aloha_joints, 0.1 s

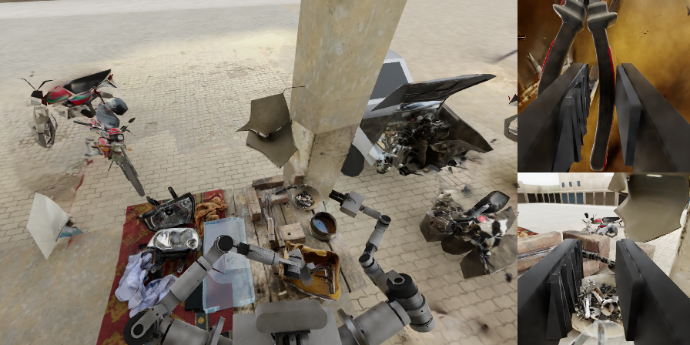R joints 136 -82 -5 -47 51 92 -99, 645 -408 195, 67 74 -5, 75 -67 0, 22. L joints -18 110 9 -64 -99 51 -30, 249 -178 83, 7 -31 -95, -97 -22 0, 17. Camera -122 73 1206, 70 -4 -72, -7 -100 -1
[-0.316, 1.928, 0.158, -1.111, -1.726, 0.897, -0.529, 0.24, 2.370, -1.425, -0.093, -0.818, 0.892, 1.609, -1.728, 0.31]

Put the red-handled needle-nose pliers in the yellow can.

[-0.297, 1.941, 0.173, -1.093, -1.724, 0.891, -0.520, 0.05, 2.368, -1.418, -0.091, -0.801, 0.890, 1.608, -1.737, 0.32]
